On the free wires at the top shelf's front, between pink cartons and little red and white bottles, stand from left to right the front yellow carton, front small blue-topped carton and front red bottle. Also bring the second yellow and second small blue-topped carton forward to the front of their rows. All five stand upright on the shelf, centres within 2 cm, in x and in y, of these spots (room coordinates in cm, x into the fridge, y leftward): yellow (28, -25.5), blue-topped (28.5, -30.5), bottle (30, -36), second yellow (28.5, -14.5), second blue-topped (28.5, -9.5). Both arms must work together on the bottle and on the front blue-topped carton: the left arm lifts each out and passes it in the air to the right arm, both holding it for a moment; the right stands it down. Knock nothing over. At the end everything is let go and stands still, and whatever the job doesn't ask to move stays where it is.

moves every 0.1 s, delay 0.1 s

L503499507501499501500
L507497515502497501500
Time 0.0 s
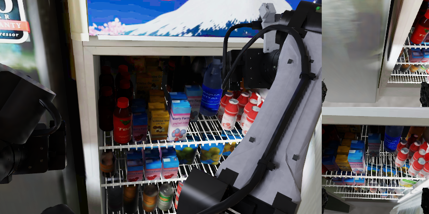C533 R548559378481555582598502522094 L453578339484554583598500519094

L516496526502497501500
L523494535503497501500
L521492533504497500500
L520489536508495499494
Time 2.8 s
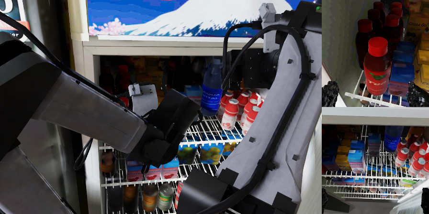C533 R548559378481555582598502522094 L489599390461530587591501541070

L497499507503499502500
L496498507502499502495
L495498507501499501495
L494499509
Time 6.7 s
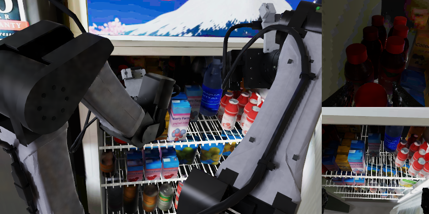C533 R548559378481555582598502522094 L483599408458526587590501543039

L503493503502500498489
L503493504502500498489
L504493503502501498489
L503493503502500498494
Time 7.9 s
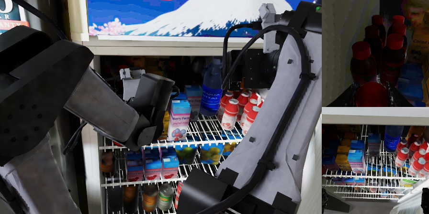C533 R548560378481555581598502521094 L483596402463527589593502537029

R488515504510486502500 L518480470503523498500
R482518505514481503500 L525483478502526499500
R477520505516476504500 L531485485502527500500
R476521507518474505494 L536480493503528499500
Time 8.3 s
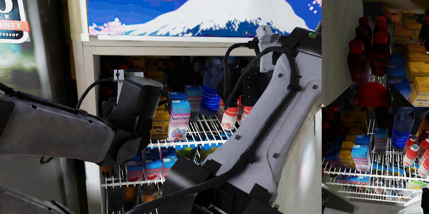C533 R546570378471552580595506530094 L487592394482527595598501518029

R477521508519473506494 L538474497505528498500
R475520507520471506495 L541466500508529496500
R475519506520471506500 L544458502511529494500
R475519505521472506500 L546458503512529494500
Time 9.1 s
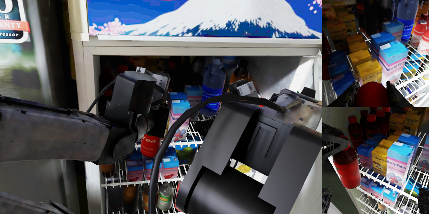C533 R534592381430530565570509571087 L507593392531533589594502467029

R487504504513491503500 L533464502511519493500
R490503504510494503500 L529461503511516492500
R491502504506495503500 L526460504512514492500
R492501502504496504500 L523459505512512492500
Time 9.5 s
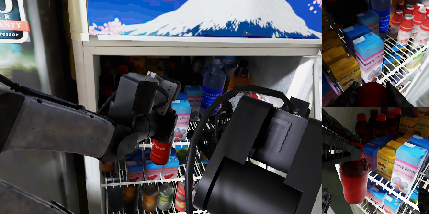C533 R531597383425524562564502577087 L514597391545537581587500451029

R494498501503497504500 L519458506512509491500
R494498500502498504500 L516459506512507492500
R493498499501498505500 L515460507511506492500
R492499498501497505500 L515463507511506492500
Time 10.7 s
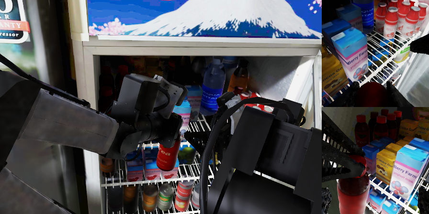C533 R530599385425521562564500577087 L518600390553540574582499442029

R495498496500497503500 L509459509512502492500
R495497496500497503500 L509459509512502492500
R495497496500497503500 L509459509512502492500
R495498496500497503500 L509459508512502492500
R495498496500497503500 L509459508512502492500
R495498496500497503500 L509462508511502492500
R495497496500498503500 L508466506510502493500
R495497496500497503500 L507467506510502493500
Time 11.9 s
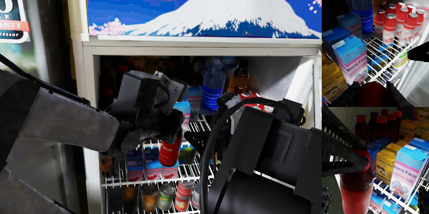C533 R530599385425521562564500577087 L519597390554538575581499442029

R496499496499497503500 L506469505509501494500
R496498496499497503500 L506470505509501494500
R495497496500498503500 L506470505509501494500
R496496497500498503500 L506470505509501494500
R496497497500498503500 L506470505509501494500
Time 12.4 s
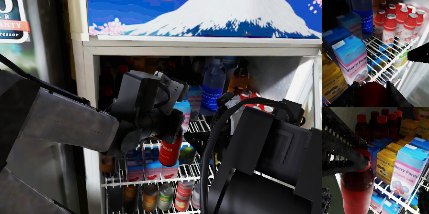C533 R530599384424521562563500577087 L519597390554538575581499442029

R496498497499498503500 L506470505509501494500
R496498497499498503500 L506471505508501494500
R496498497499498503500 L505476503507501495500
R496498497499498503500 L503484501505501496500
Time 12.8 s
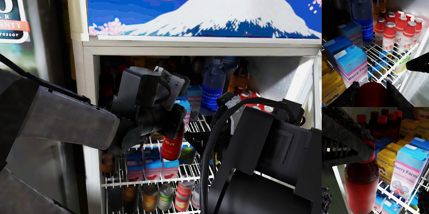C533 R530599384424521562563500577087 L520593392555533577581499442029

R496498497499498503500 L502490499503501498500
R496498497499498503500 L501493498
R497498497500498503500 L502493498
R498499498 L501493498
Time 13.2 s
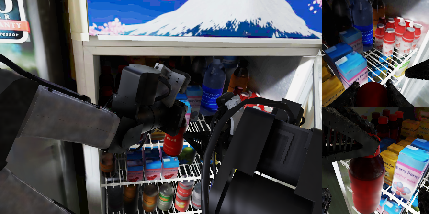C533 R529598384424520561563501578087 L520591393556531577581499442029

R498500498 L501493498
L501493499
L501493498
L501494498
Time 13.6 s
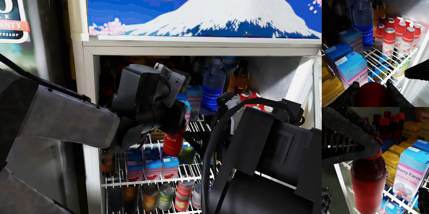C533 R529598384423519561562501578087 L520591393556531577581499442029

L501493498
L502493498
L502493498
L501493498
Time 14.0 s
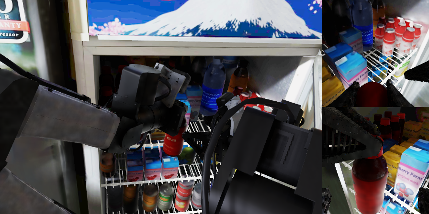C533 R529598384423519560562502579087 L520591393556531577581499441029

L501493499
R497503503 L501493499
R494506505499500499500 L501493498
R489510510 L501493498
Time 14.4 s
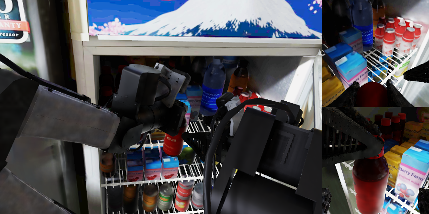C533 R527599383422518559561503579087 L520591393556531577581499441029

R489510517499503498500 L501493498
R493509520500505497500 L501494498
R498504523501508497500 L501493498
R501501524503509496500 L501494498
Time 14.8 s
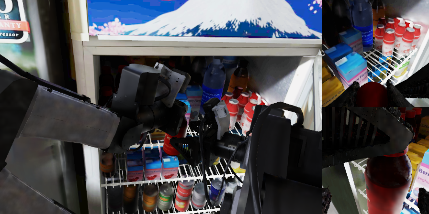C533 R521603384418519554556506583087 L520591392556530577581499441029

R500500522503508496500 L501496499
R501499520503508496500 L501496499
R504499518503508497500 L501497499
R504500516503508497500 L501497499
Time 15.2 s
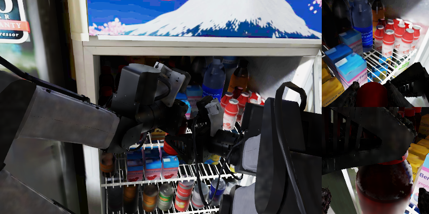C533 R518604387419520555557506582087 L520590392556530577581499441029

R503500516503507497500 L501496499
R503499514503506497500 L501496499
R505499513503507497500 L501497499
R506498512503507497500 L501497499
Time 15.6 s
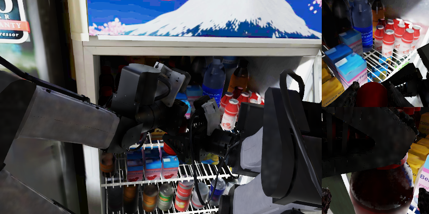C533 R517605388419520555558507582087 L520590392556530577581499441029

R506499510503506497494 L501497499
R506500509502506497494 L501496499
R506500509502506497489 L501496499
R506501509502506497489 L501497499
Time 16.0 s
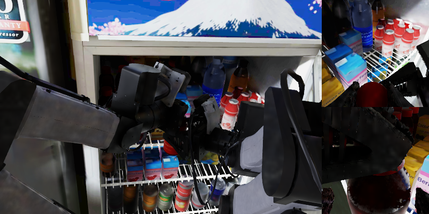C533 R517604389420520556558505581080 L520590392556530577581499441029

R506500508502505497489 L501497499
R506500508502505497489 L501497499
R506500508501505497489 L500497500
R506500508502505497489 L500496500
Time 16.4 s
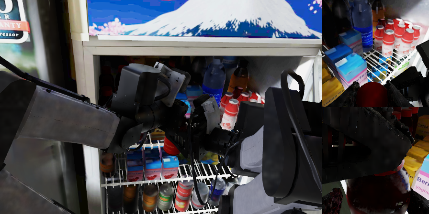C533 R517604389420520556558505581063 L520590392556530577581499441029

R506500508501505497489 L500497500
R506500508501505497489 L500497499
R506500507502505498489 L501497499
R505499506502504498489 L500496500
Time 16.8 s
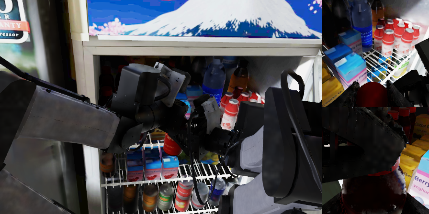C533 R518604390421520558560505580048 L521591392556530577581499441029

R504499506502503498489 L500496500
R504500506501503498494 L500497500
R504500506501503498494 L500497500
R504498505502503499494 L500497500
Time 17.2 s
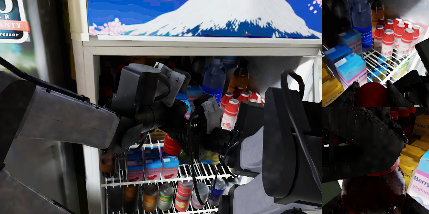C533 R518604390421520558560505580047 L521590392556530577581499441029

R504496505503503499504 L500497500
R504496505503503499500 L501497500
R504496505503503499500 L500497500
R504496505503503499500 L500497500
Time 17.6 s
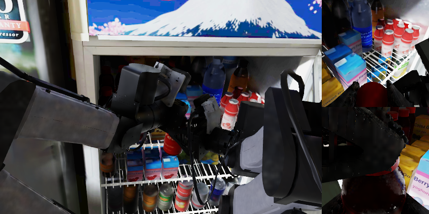C533 R518604390421520558560504580047 L521590392557530577581499441029

R504496505503503499500 L500497500
R504497505502503499500 L500497500
R504497505502503498500 L500497500
R504497505502503498500 L500497500
R504497505502503498500 L500498501
R504497505502503499500 L500498501
R504497505502503499500 L500498500
R504497505502503499500 L500498501
R504497505502503499500 L500498501
R504497505502503499500 L499498501
R503497504502502499500 L497507500497500501500
R503497504502502499500 L495517499494500502500
R502498504502502499500 L496516498494500502520
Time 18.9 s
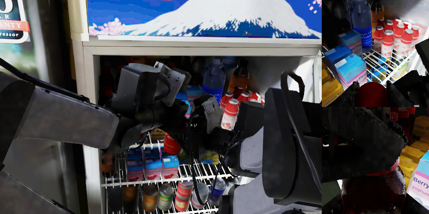C533 R518604390421520558560504580047 L521590392557529577581499441029

R502498504502502499500 L496516498494500502520
R502497504 L496517498494500503513
R502496503 L496520497493500503500
R502496503 L496522497492499504500
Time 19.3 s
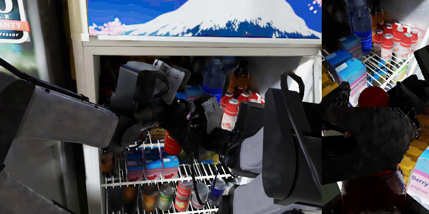C533 R518604390422520559561504579047 L521588393558527577580499440048

R501496503 L496523496492499504500
R501496503 L491530489490499505500
R501496503 L487537482488499507500
R501496503 L479538480487496507500
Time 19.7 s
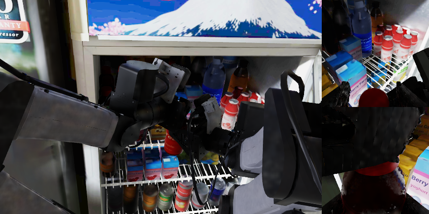C533 R518604390422520559561504579047 L521587393558525577580499440048

R501496503 L472546479484492508500
R508490508505503498500 L470556478482488509500
R515483513507505498500 L471562478480486510500
R526479518508509498500 L471566486481480509500
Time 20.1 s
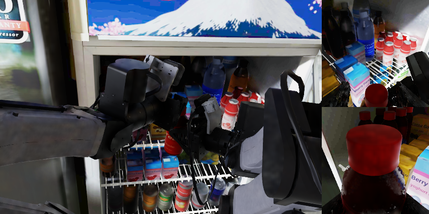C533 R519605390423520560562505578047 L516583388556521580582500443048

R534475523509511497500 L472566493482476508500
R539474525510513497500 L471567497483474509500
R540474525510513496500 L469562499484473509500
R538478523509513496500 L469558499486474508500
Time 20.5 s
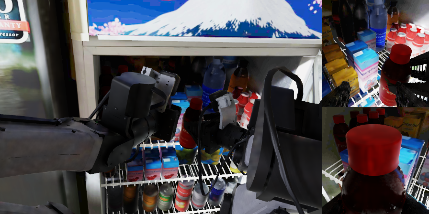C533 R530602396433520572574503568047 L513589387543526586590498456048

R540479524509514495500 L468556499487474508500
R544478525510516495500 L468555497487475508500
R546477525510517494500 L468553496488476509500
R548477525510518494500 L470547497489475508505
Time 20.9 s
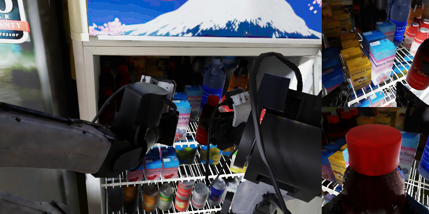C533 R541602400445520581583503555047 L509594388526530592596497473048

R550476525510519494500 L471543499490474507505
R546478523510517494500 L472538499491476507500
R545482524508518495500 L469538498491475508500
R542485524508518495500 L468537497491475509500
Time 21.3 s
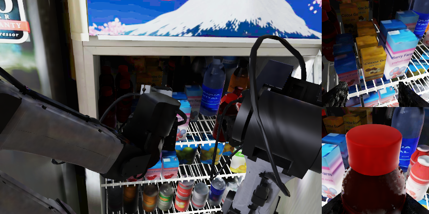C533 R553602404460520589592503540047 L506600389509534594600498491052

R537485523508516495500 L470539495490478511500
R533486522507515495500 L470537499492479509500
R528485522507514495500 L471533503493481508500
R524484521507512495500 L473530504494483507500
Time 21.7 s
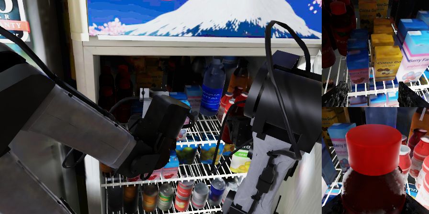C533 R560606408473523593596506527047 L503603391495535593600497507052

R519484519507510495500 L477526504495487506500
R514483517507507495500 L479524503495490506500
R511483516508505495500 L481526502494492507500
R510484515507504495500 L483527502493493507500
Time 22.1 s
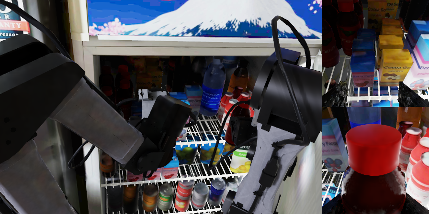C533 R564609410481526595598507518047 L501605394488535593599495514052

R509482514508503495500 L484526499492494508500
R508479513509502494500 L485525499492495508500
R508478513509502494500 L486525499493496508500
R507479512509501494500 L486527498492496508500
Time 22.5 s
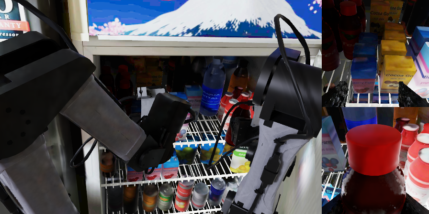C533 R564610410483527595598508516047 L500604397486533593598493517052

R507479512509501494500 L487529495491497508500
R507479511509501494500 L488528494491498509500
R507479511508501494500 L488528493490498509500
R506479511508500494500 L488529492490498510500
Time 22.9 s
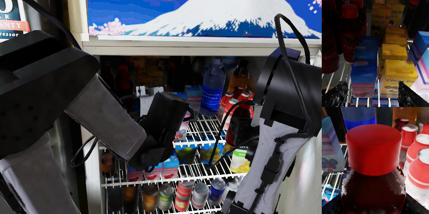C533 R565610411483526595599508515047 L500604398486532594598491518052

R506479511508500494500 L488530492490498510500
R506479511508500494500 L488530491490498510500
R506479511508500494500 L488531491489498510500
R506479511508500494500 L487531491489498511500
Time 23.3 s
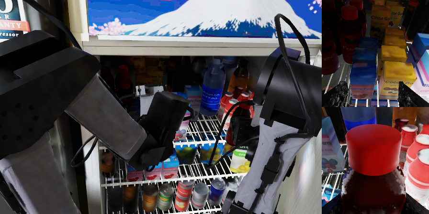C533 R565610411483526595599508515047 L500604398486531594598490518052

R506481510508500495500 L487531491489498511500
R504485507506500495500 L487531491489498511500
R502492504504501497500 L487531491489498511500
R501497502 L487531491489498511500
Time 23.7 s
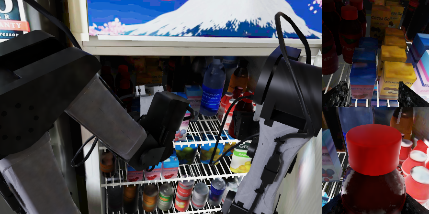C533 R566606413484522596599504516047 L500604398486532594598491518052

R501497502 L488529491490498510500
R501499501 L489524491491498509500
L490519491493498507500
L490516492494498506500
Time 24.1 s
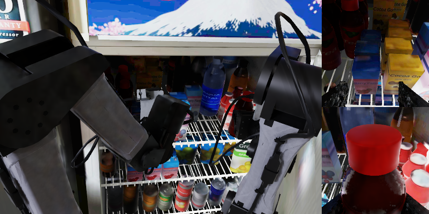C533 R566605413484520597599503516047 L499607398484535592598495518052

L490515492494498506500
L491515492494498506500
L491515492494498506500
L491514493495498505500
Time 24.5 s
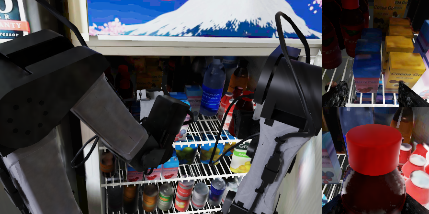C533 R566605413484520597599502516047 L499608398484535592598496519052

L491513493495498505500
L491513493495498505500
L491513493495498505500
L491513493495498505500
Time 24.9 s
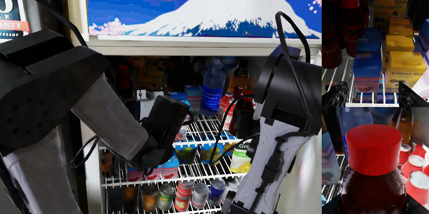C533 R566604414485520597599502515047 L499608398484536592598496519052

L491513493495498505500
L492512493496498504500
L493510494497498503500
L494507496498499502500
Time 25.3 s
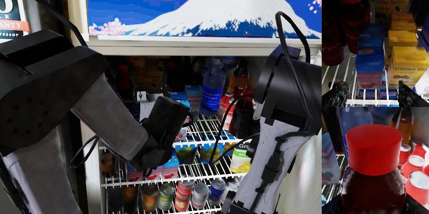C533 R566604414485520597599502515047 L498610397483538591598499519052

L495505497
L495505497
L496505497
L497504497
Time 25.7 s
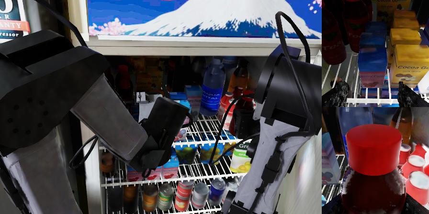C533 R566604414485520597599502515047 L498610397482538591598500519052

L497504497
L497504497
L497504497
L497504497
L497504497
L498503498
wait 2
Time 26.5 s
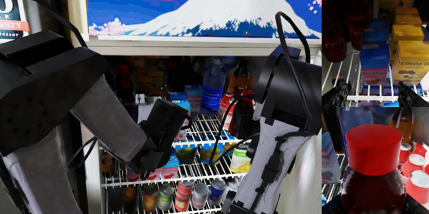C533 R566605413485520597599502515047 L497611396482539590598501519052

hold
R500501503 L499500504
R500501505 L498501508
R499505511 L497504516
R499505516 L499505523502502500500
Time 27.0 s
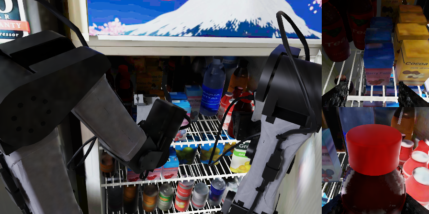C533 R565607414484522596599503516047 L495613397480540589598502521052

R500505518503500498500 L503502529503504498500
R503500520505501498500 L508497532505506496500
R506495518507502497500 L512491533506506495500
R506497515506502498500 L515488533507506494500
